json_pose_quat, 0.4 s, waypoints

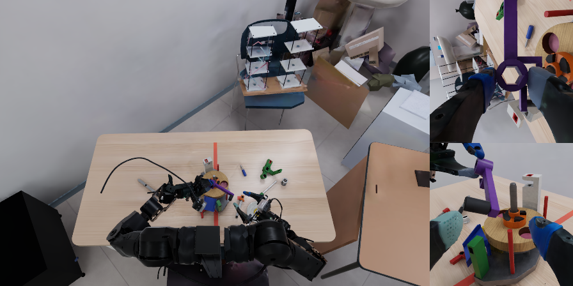R 224 -107 184, 62 78 7, 78 -62 -9, 62. L 279 14 209, 35 -80 -49, -27 42 -87, 26. Camera -131 -18 1224, 52 1 -86, -2 -100 -2
{"right": {"position": [0.224, -0.107, 0.184], "rotation": [0.346, -0.627, -0.267, -0.645], "gripper": 0.062}, "left": {"position": [0.279, 0.014, 0.209], "rotation": [0.083, -0.212, 0.838, -0.497], "gripper": 0.026}}

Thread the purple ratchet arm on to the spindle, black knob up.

{"right": {"position": [0.228, -0.141, 0.182], "rotation": [0.340, -0.580, -0.282, -0.684], "gripper": 0.083}, "left": {"position": [0.285, 0.013, 0.210], "rotation": [0.062, -0.312, 0.806, -0.499], "gripper": 0.013}}
